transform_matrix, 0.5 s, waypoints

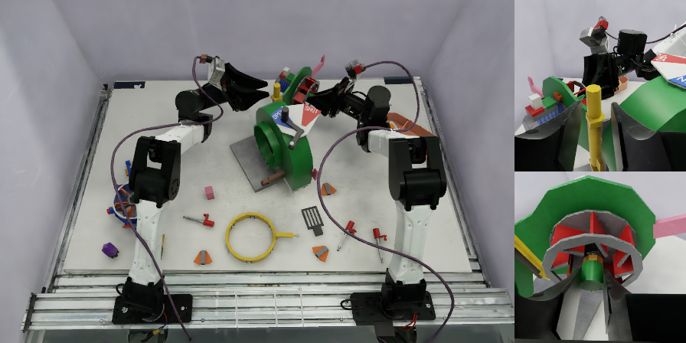R 559 -136 169, 61 79 4, 77 -57 -30, 22. L 508 15 265, 9 -94 33, -99 -10 -1, 31. Camera -165 18 971, 51 2 -86, -1 -100 -2
right matrix: 0.213 0.766 0.607 0.559 -0.217 -0.568 0.794 -0.136 0.953 -0.301 0.045 0.169; gripper: 0.022
left matrix: -0.040 -0.995 0.095 0.508 0.331 -0.102 -0.938 0.015 0.943 -0.006 0.333 0.265; gripper: 0.031

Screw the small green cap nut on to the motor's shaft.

right matrix: 0.529 0.606 0.594 0.559 -0.435 -0.408 0.803 -0.134 0.729 -0.683 0.048 0.168; gripper: 0.000
left matrix: -0.039 -0.995 0.094 0.508 0.331 -0.102 -0.938 0.015 0.943 -0.005 0.333 0.265; gripper: 0.032
